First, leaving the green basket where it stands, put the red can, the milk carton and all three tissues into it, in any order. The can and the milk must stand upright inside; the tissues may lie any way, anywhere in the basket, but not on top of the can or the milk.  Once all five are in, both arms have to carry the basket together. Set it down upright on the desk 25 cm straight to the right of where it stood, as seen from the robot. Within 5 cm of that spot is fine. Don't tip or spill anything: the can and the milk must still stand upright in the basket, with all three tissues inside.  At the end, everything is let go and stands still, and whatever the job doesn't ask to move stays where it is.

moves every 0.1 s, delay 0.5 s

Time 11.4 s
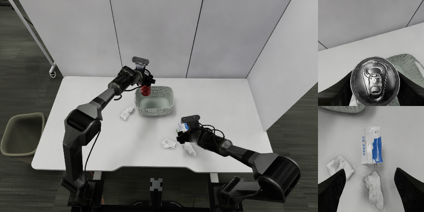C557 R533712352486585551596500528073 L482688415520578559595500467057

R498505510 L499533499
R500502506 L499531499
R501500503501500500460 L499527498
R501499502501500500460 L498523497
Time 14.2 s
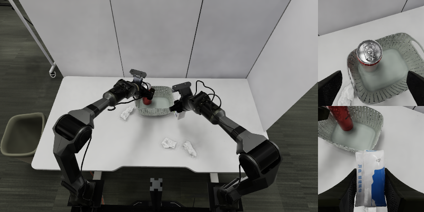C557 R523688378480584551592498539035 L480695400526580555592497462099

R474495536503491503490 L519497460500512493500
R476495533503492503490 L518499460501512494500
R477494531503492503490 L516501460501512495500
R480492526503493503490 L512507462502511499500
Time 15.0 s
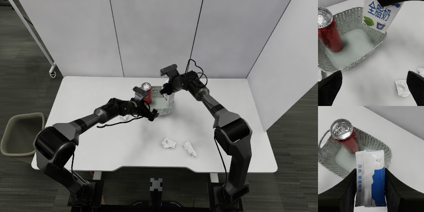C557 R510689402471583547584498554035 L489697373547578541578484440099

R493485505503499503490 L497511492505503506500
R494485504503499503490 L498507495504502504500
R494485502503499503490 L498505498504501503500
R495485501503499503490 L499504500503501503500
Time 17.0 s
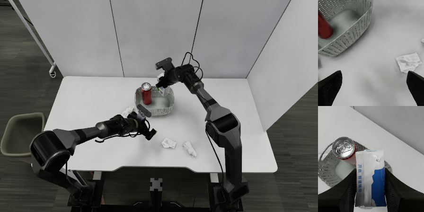C557 R505687411466581548580498560035 L487709360540582541571500430099

hold
hold
R499509501
R499519500499500500490
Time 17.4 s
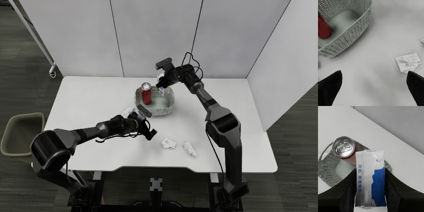C557 R505688410466581547580498560035 L487709360540582541571500429099

R499531501498499499490
R499538501
R497543503498499498490
R497548503497500498490
R497548503497500498490
R498546503497500498490
R498539503
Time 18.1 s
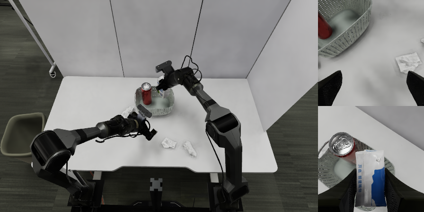C557 R505693410466582547580499560035 L487709360540582541571500429099

R498534502
R499530501
R499528501
R499523500
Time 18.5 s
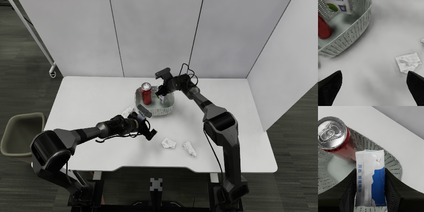C557 R505706411467583545580499560035 L487709360540582541571500429099

R500519500
R500514500
R500510499
R500509499499499499515
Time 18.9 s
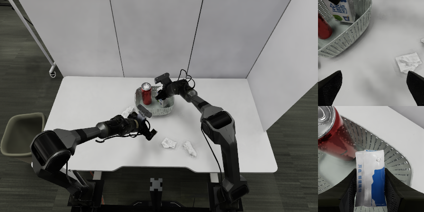C557 R504715411468584544580499560035 L487709360540582541571500429099

R500508499499499499515
R500508499499499499513
R501509497498499498500
R501509497497499498500
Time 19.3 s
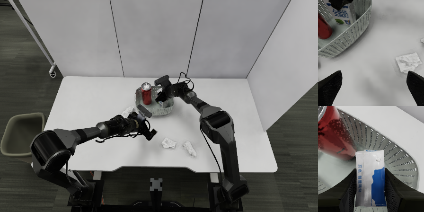C557 R504718411468584544580499560035 L487709360540582541571500429099

R501509497497499498500
R502506496497499498500
R503502494497500498500
R505486492
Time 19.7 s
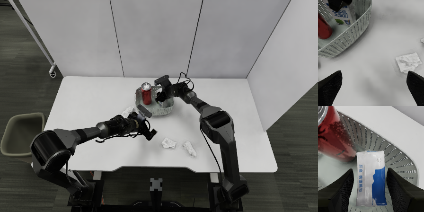C557 R504718412467583546580499560049 L487709360540582541571500429099

R508471490
R510459487499500499500
R512454486499499499500
R510468490
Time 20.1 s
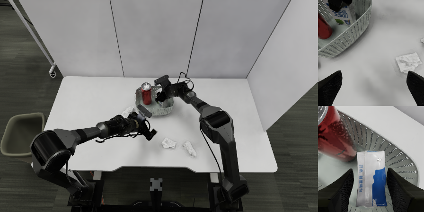C557 R504718412467583545580499560049 L487709360540582541571500429099

R517482483495494497540
R523493476491489496540
R528497467489487496537
R528499462488487497517
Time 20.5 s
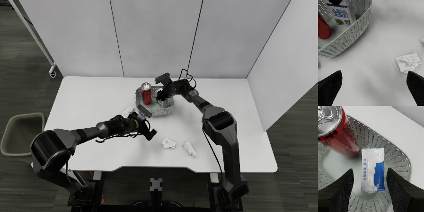C557 R505710409467584543579500561049 L487709360540582541571500429099

R528502462490495497506
R529505464491501497500
R530507466492507496500
R532508467493509496500
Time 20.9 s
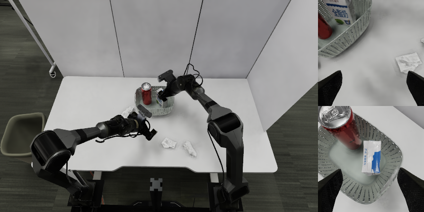C557 R510704404467587536575501566088 L487709360540582541571500429099

R533507468494510496500
R533507470495511496500
R533506471497511496500 L503502498499500501500
R533506471497511496500 L506504497497500502500
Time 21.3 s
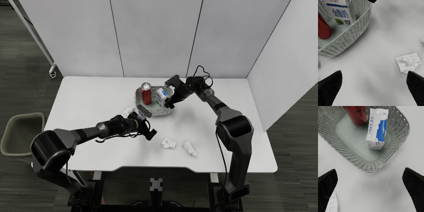C557 R519704392467591525571506570099 L487709360540582541571500429099

R532505471498511496500 L516509493493501506500
R532505471498512496500 L523514490490502510500
R532505470499512496500 L528517486488503513500
R532505470499512496500 L529519485487502514500
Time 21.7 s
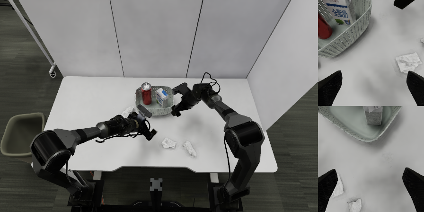C557 R528707381473594520578509562099 L487709360540582540571500429099

R532504470500512496500 L529519484487502514500
R532504470501512496500 L528519484486502515500
R532503469502513497500 L526518484487502514500
R530503471503512497500 L522515485488502512500
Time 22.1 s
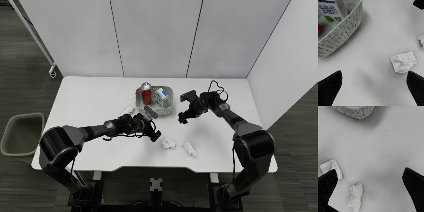C557 R537708370479596520585508552099 L493712357535587534569500427099

R522502480503509498500 L514510488491500508500
R518501484503508499500 L510507490493500506500
R517501485504508499500 L508505492494500506500
R517501485504507499500 L508505492494500505500
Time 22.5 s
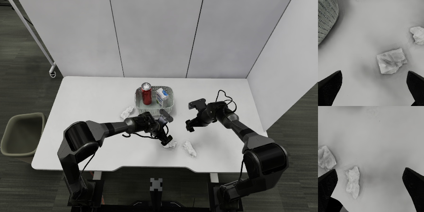C557 R547709360485596522591505541099 L504719353522595521565502424099

R513501489503506499500 L506503493495500504500
R511501491502505499500 L503502494496500503500
R510501492502505499500 L502501495497500502500
R510501492502504499500 L501500495498500502500
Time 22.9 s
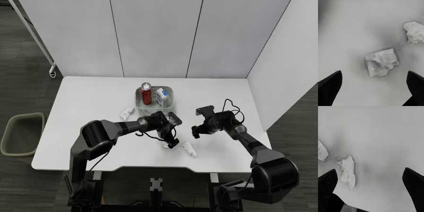C557 R553710352489596526595502532099 L509723350513598512564501423099

R510501492502504499500 L501500495
R509500493502503499500 L501500495
R509501494502504499500 L501499496
R508501494502504499500 L500499497
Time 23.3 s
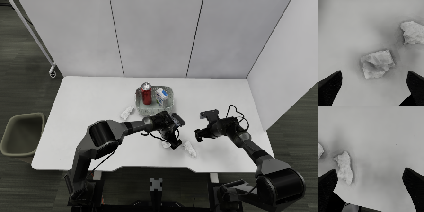C557 R556710349491595529596501526099 L512724349509599509564501423099

R507501496502503499500 L499498498
R505501497 L499498498
R504501499 L499498498
R503501499 L499499498
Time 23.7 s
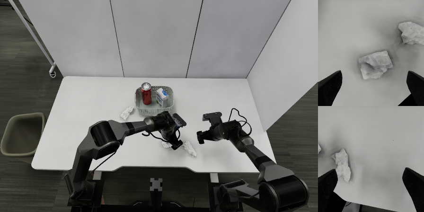C557 R558709346492595531597501523099 L513725349509599508563501422099

R503501499 L500500498
R503501499
R502501499
hold
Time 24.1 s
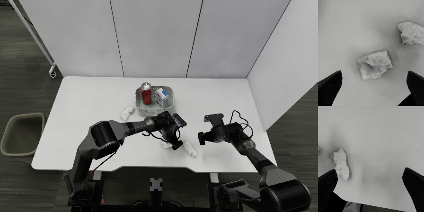C557 R559709345493594533598500521099 L513725349509599508563501422099

hold
hold
hold
L500507500499505501500
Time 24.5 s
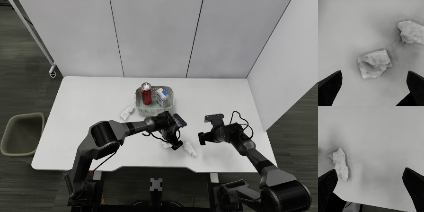C557 R560709345494594533598500520099 L513724348508599508563501422099

L501514500499511501500
L501524501499516501500
L501530502500517500500
L501531503501512499500
L500530503501507499500
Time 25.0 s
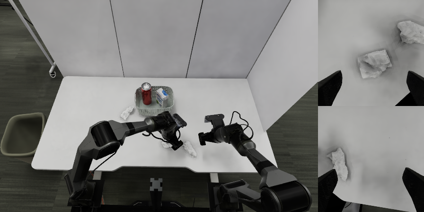C557 R560709345494594533598499520099 L513725348508599507563501423099

L499525503
L498522502
L498515502
L497508502
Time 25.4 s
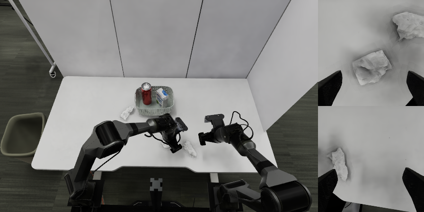C557 R560709345494594533598499520099 L513731347508600504551500414099

L496507502
L496508501
L496508501500500501460
L496507501500500501460
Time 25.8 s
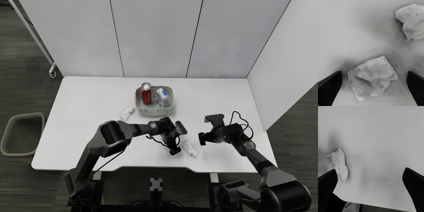C557 R560709345494594533598499520099 L514738348508600505548500412099

L495507500499500501460
L495506499499501502460
L495506499499501502460
L495506499499501502460
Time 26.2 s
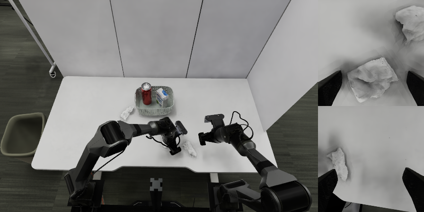C557 R560709345494594533598499520099 L514739348509599505548500412092

L495502499
L495498498
L493484502500499501490
L492470505501497500490
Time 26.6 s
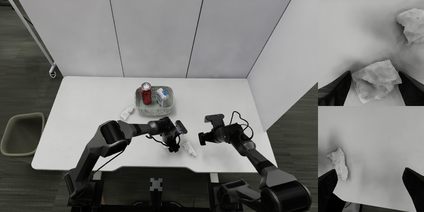C557 R560709345494594533598499520099 L514739348510599505548500412070

L493468506501496500490
L492463514504493498490
L490460522506489497490
L488458526507487496490
R494506499496497499500 L486457530508485495490
R489511498493494498500 L485458532509484495490
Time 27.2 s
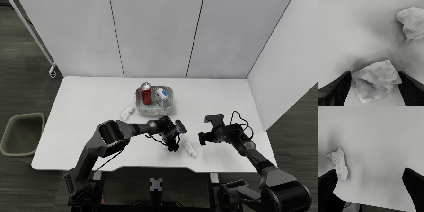C557 R560709345494594533598499520099 L513735348509599505549500413070

R486514498491493498500 L486462530509485496490
R481517497489491497500 L486463531509485496490
R476519496487488496500 L485462533510484495490
R479517496488489496500 L487468528509486496490
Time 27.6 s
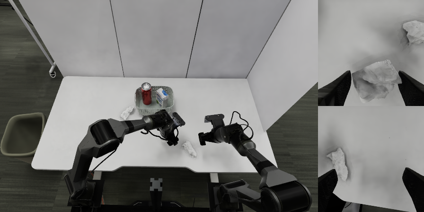C557 R560709345494594533598499520099 L511725353511599510558501419070

R476518496488488495500 L485469530509484495490
R471519495487487495500 L483470534510482495490
R467519495487486495500 L481470538511480494490
R468518496488487495500 L480470541512479494490
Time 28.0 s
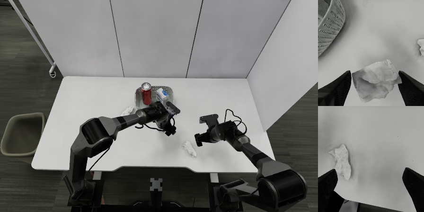C557 R556714345494597525596499527099 L507715362513597519572504430070

R472515496490489495500 L480473543513478493490
R475513495491490496500 L481476544514478492490
R482509495493493497500 L482480542514479492490
R489506496495495498500 L485483538513481493490
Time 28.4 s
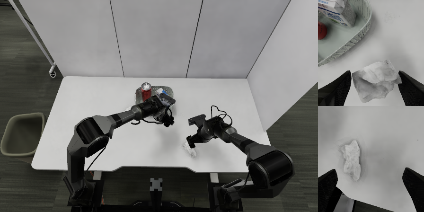C557 R547719345496599513591498541099 L503708371513595529583506445070

R493504496496497499500 L488486532511485495490
R496503496497499499500 L490490527509488496490
R497503496497499499500 L492492522507491497490
R498503496497500499500 L493493520506492497490
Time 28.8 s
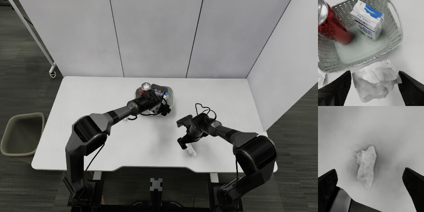C557 R538724345499600505585498552099 L497704383509591541594505467070

R499502497497500499500 L494492517506494498490
R499502497497500499500 L496492514505496498490
R499502497497500499500 L496492513505496498490
R499502497 L496492513505496498490
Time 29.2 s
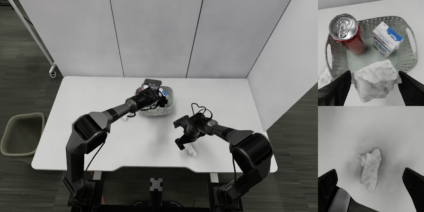C557 R536725345500600503584499555099 L493702392506586551599502485070

R499501498 L496493514505495498490
L496493514505495498490
L497493511505497499490
L498492509504499500490
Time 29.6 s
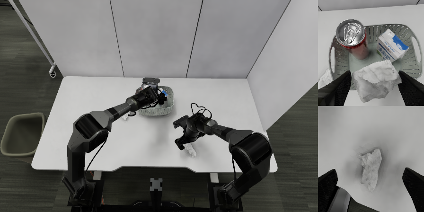C557 R536725345500600502583499555099 L492702395504584553600501491070

L498492507504500500490
L499493506503500500490
L499493506
L499493505
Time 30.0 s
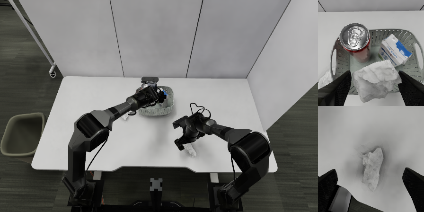C557 R536725344501600501584499555099 L491702397503583555600499496070

L499494504
L499496503
L500497502
L500497501
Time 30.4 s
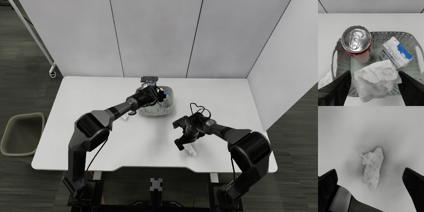C557 R536725344501600501584499555099 L490701398502583556600499497070

hold
hold
hold
R504510498500503500473 L499503498495502499490
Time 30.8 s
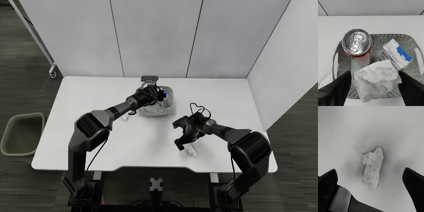C557 R536725344501600501583499555099 L490700399502582558600500497070

R507520496500506500473 L497507497489504499490
R509529495500508500485 L495512495483507499490
R507533497500507501500 L494518491477509500490
R505530500501505501500 L495530491478508501490
R503526501501503501500 L497539493481507501490
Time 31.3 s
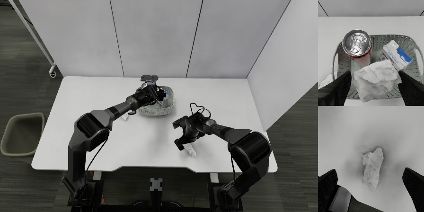C557 R536725344501600500583499555093 L490700400502581558600499497070

R502519502501503501500 L500544498488505501490
R502514501 L503545501493503500490
R502508501 L504540503496502500490
R502507501 L504537503
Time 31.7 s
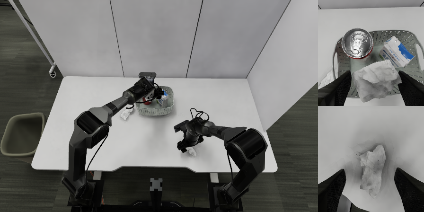C557 R538734342501600499586500551073 L489702400507589545600497491070

R502507501501502500460 L503534501
R502507501501502500460 L502531500
R502507499501502500460 L501525499
R503506497500501499461 L500519498
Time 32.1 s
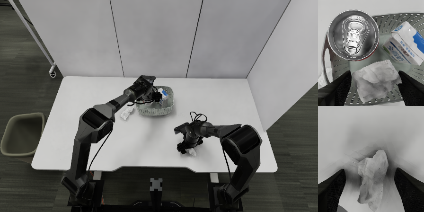C557 R538738342501600499586500550073 L488713401507594534599497488070

R503507497500500499463 L500514496
R503507497500500499463 L500511495
R504507497499500499463 L499509495498500500514
R504507497 L499509495497500500511
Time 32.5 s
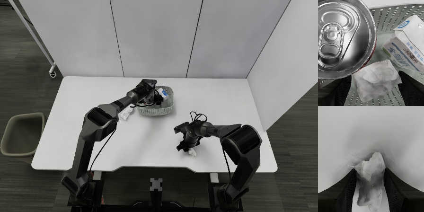C557 R537739343500600500587500549039 L489722403508594534599496487070

R504507497 L499509495497500501509
R503506497 L499507495
R503506497 L499505496
R503507497 L499503497
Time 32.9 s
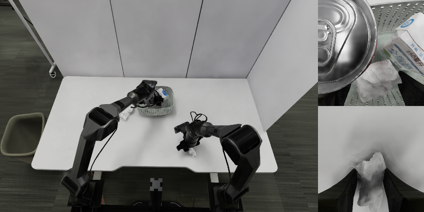C557 R537739343500600500588500548038 L489724403508594534599496487070

R503495497 L500501498
R502484498500499500490 L499501498
R497472503502498501490 L499493497
R491461511505497503490 L499485497
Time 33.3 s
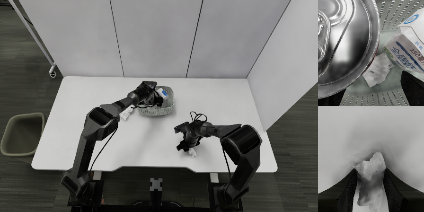C557 R537739343500600500588500548038 L489725403508594533599496487080

R487457516507496504490 L499479496
R479452524510494507490 L498460495
R472448530513491509490 L499444494502501498500
R468445535515490510490 L498436492503502498500
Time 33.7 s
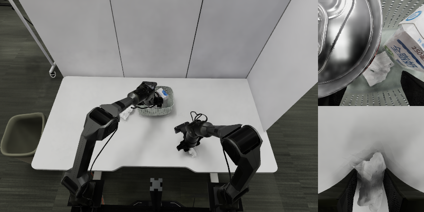C557 R537737343500600500587500549038 L489726402508594532599496487080

R466445537516489511490 L497436489503503498500
R470451532514491510490 L492451485503505499519
R474456528512492509490 L487466481503507499519
R480464520510493507490 L487478482503507499510
